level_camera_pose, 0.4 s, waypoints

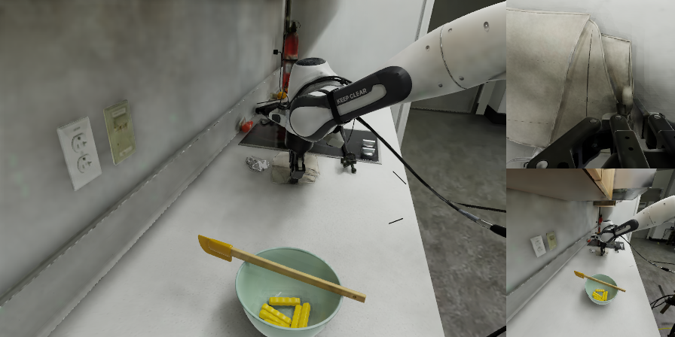R 128 466 835, -1 98 18, 4 18 -98, 9. Camera 483, 1 46 89, 100 -2 0
R532617459499598518504518402009

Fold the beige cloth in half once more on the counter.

R536607447501599511490511401000
